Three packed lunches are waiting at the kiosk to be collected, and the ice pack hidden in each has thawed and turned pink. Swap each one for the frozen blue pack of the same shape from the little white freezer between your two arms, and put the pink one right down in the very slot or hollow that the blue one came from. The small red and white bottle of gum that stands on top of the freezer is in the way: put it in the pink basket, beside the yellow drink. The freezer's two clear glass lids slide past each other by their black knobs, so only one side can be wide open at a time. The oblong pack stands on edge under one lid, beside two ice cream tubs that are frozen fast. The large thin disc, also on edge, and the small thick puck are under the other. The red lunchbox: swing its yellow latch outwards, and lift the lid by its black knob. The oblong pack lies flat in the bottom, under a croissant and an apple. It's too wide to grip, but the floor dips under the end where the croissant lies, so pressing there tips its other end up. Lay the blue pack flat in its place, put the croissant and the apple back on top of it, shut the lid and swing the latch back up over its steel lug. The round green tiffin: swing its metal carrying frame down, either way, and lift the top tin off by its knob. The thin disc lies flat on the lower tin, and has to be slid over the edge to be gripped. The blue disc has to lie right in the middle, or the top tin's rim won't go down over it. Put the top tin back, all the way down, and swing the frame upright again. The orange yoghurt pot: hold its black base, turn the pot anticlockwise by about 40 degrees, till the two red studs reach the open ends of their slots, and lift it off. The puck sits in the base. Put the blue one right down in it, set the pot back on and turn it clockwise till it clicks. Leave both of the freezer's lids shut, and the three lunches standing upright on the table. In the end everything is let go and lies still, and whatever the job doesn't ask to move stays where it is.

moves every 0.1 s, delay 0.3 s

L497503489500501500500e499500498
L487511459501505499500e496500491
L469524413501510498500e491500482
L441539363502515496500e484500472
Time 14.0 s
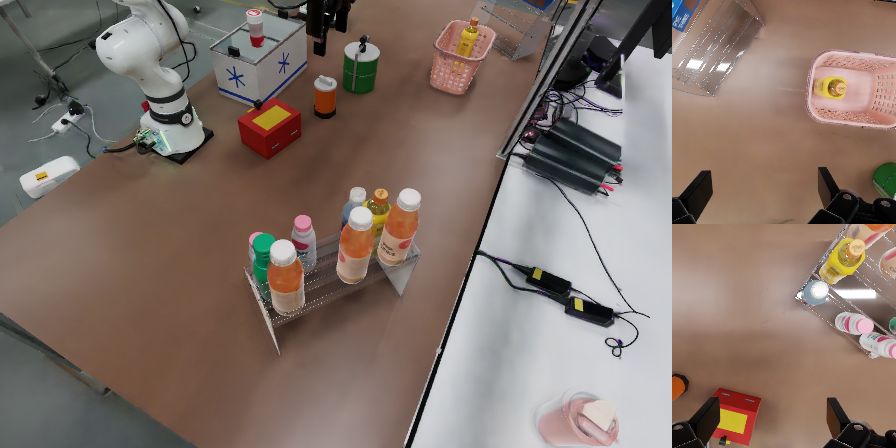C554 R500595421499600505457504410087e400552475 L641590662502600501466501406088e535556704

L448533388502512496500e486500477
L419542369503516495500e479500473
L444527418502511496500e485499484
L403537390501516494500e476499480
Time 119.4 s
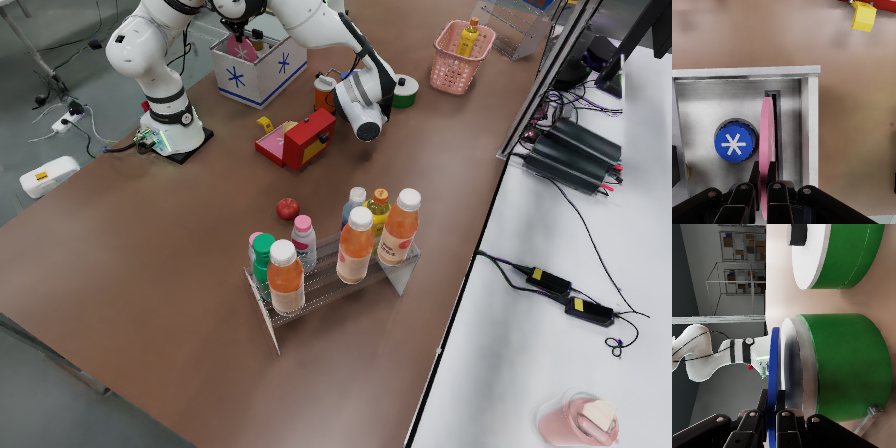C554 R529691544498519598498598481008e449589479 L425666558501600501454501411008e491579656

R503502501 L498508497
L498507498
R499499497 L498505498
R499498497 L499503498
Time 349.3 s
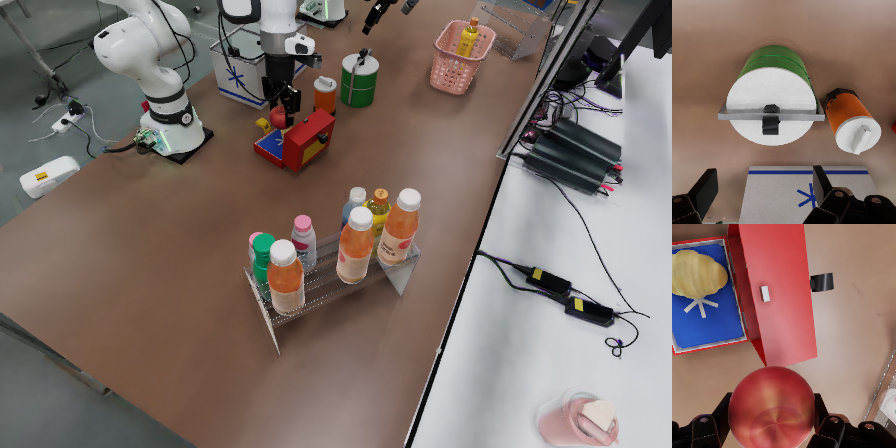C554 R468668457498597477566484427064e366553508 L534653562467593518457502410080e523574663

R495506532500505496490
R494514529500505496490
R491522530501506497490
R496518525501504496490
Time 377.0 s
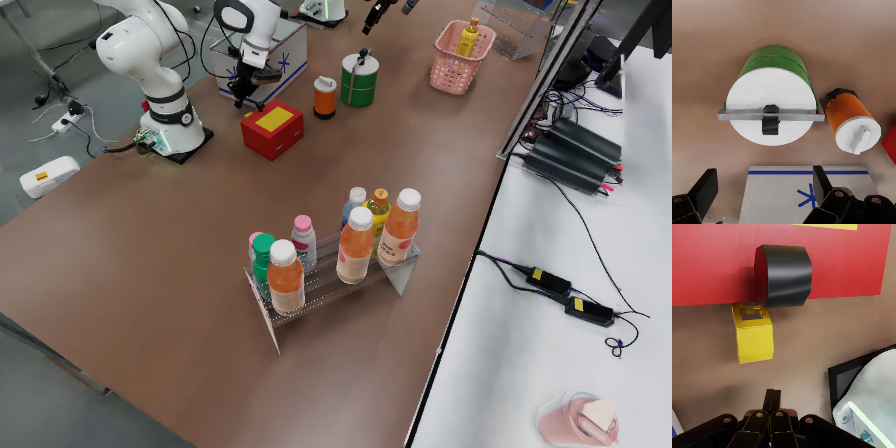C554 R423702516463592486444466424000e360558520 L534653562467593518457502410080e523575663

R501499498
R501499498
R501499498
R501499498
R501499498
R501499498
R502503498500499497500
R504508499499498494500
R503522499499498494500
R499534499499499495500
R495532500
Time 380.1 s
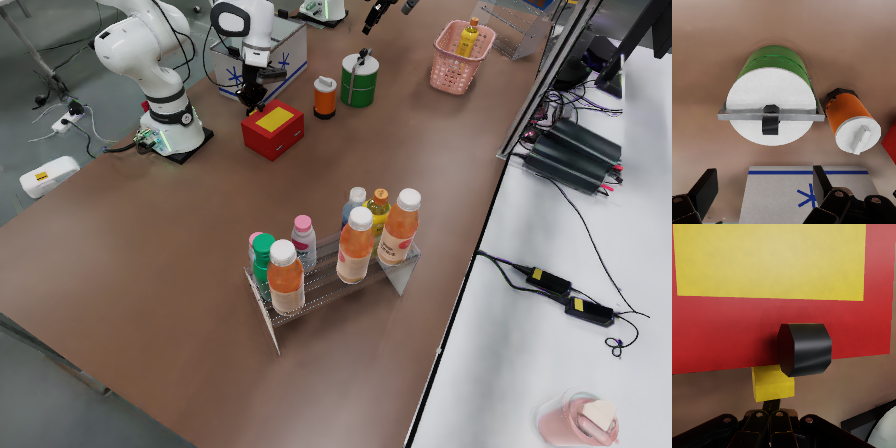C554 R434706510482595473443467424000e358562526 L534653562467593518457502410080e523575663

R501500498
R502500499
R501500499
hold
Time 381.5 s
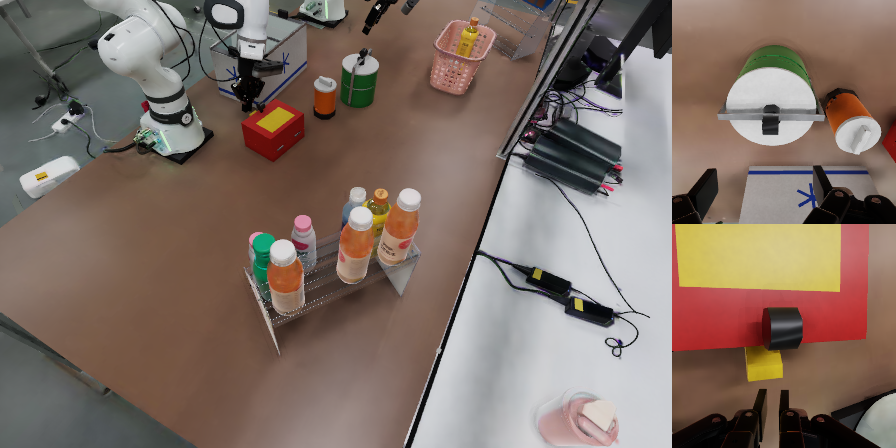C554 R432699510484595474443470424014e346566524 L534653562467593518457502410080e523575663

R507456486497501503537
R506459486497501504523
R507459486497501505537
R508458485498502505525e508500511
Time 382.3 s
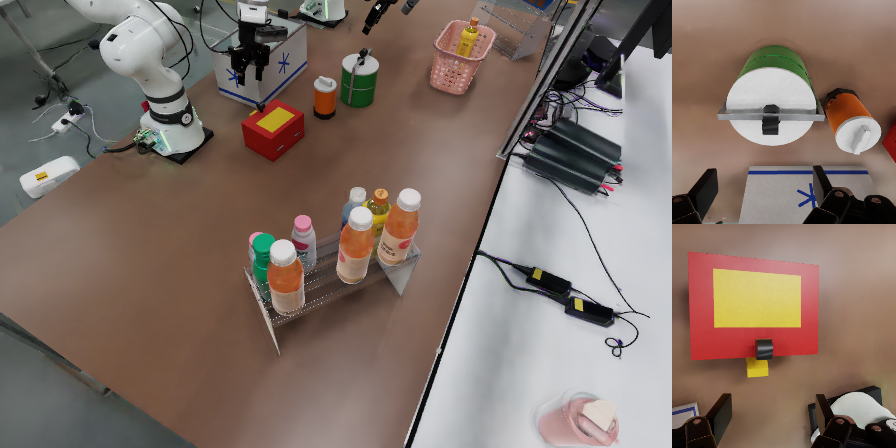C554 R440672507488596475444472422079e332575524 L534653562467593518457502410080e523575663

R494491490496502504500
R494491491496502504500
R496492493498502503500
R499495496499502502500
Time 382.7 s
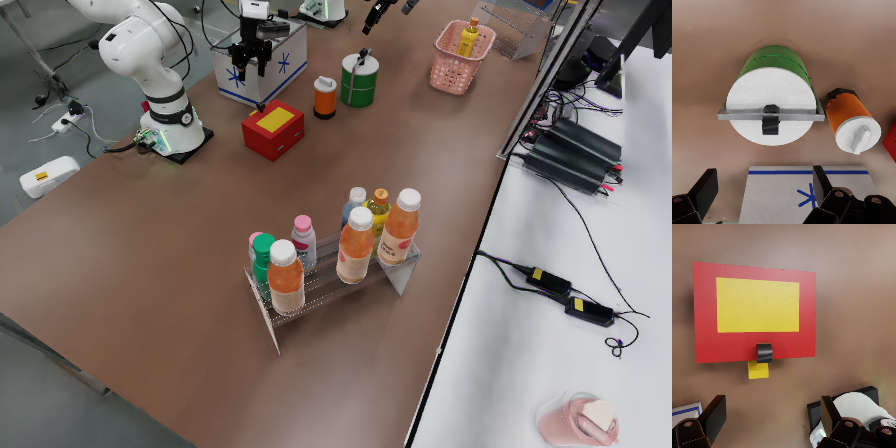C554 R440670506487596474444471422079e332575525 L534653562467593518457502410080e523575663

R500497498
hold
hold
R500502502
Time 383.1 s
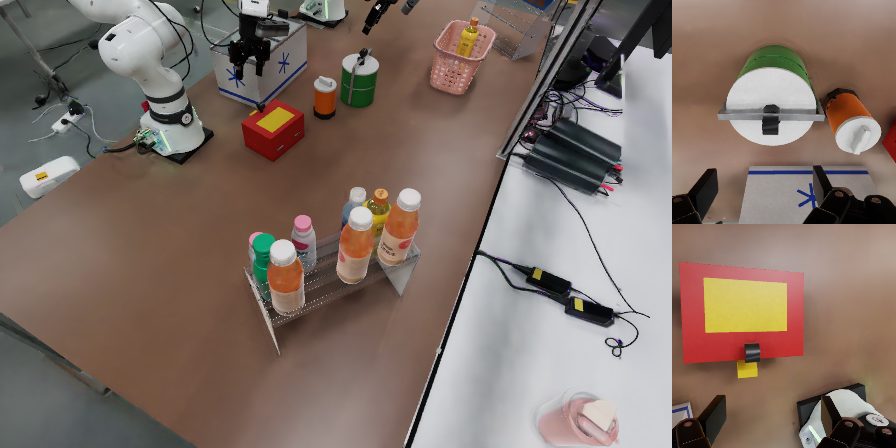C554 R439668504485595472444468423079e333575525 L534653562467593518457502410080e523575663

R500502502
R500502502
R500502502
R500502502
R500502502
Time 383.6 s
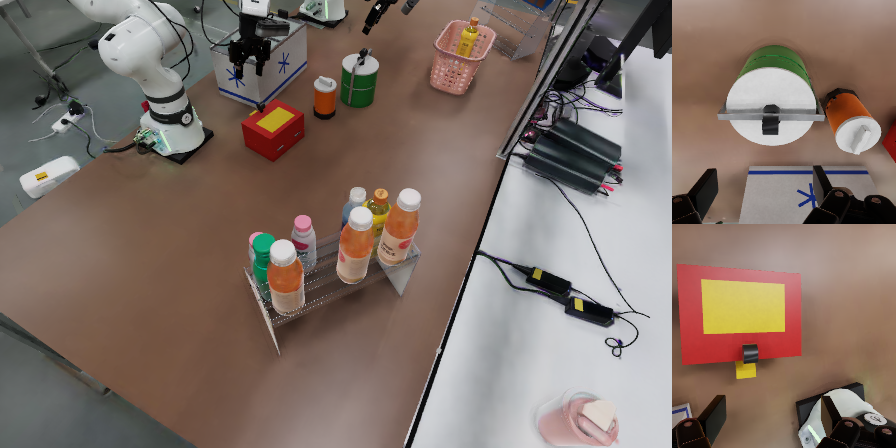C554 R439668504484595472444468424079e333575526 L534653562467593518457502410080e523575663

R500502502
R500502502
R500502502
R500502502
R500502502
R500502501
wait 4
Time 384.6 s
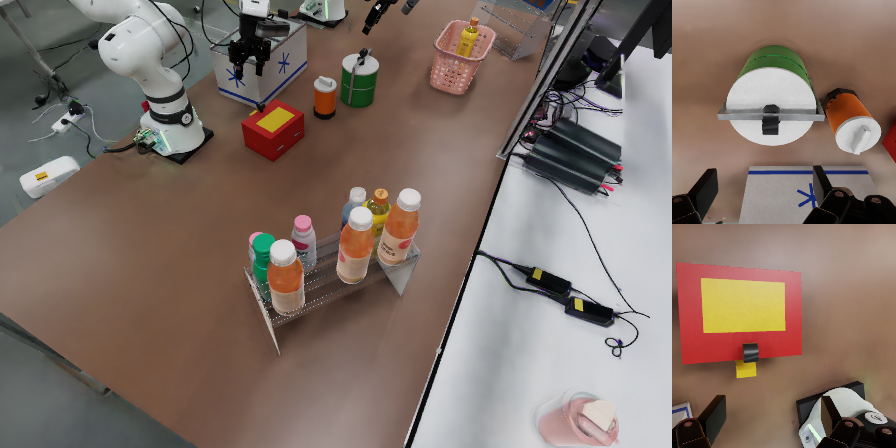C554 R439668505484595472444468424079e333575525 L534653562467593518457502410080e523575663

hold
hold
hold
hold
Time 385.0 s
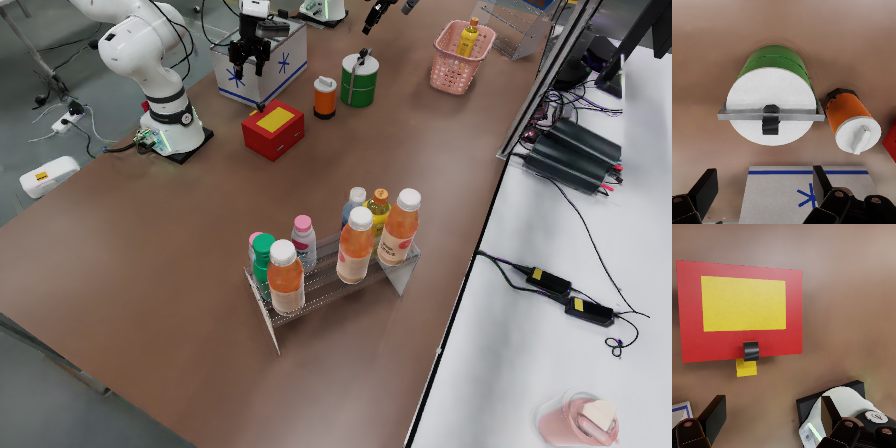C554 R439668505483595473444468424079e334574525 L534653562467593518457502410080e523575663

done
